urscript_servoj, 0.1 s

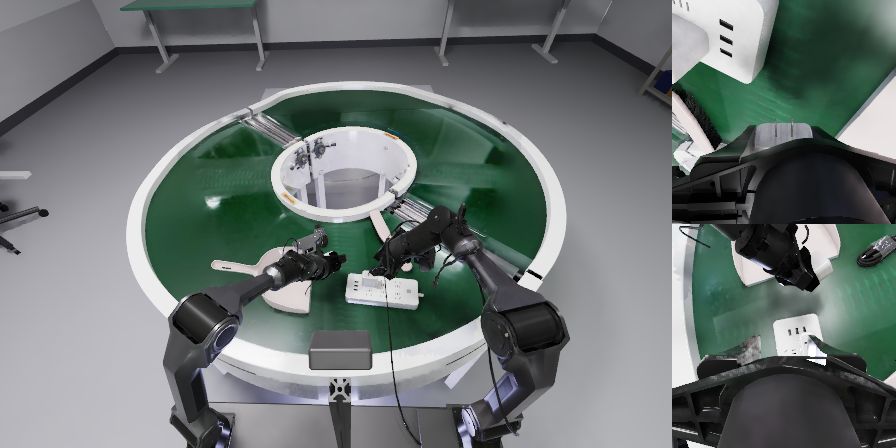R joints 14 99 -80 40 67 109, 338 -99 177, 11 62 -78, 95 -30 -10, 47. L joints -33 110 -73 6 22 -53, 406 31 77, 60 -21 -77, -14 92 -36, 47. Camera -126 -11 837, 68 2 -73, -1 -100 -3
servoj([0.2387, 1.7274, -1.3876, 0.6895, 1.1755, 1.8992]) # right
rq_move(113) # right
servoj([-0.5768, 1.9114, -1.2739, 0.1045, 0.3838, -0.9291]) # left
rq_move(112) # left

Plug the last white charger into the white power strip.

servoj([0.2056, 1.6924, -1.3332, 0.8240, 1.1654, 1.8977]) # right
rq_move(111) # right
servoj([-0.6528, 1.8578, -1.0821, 0.1054, -0.0852, -0.6437]) # left
rq_move(245) # left
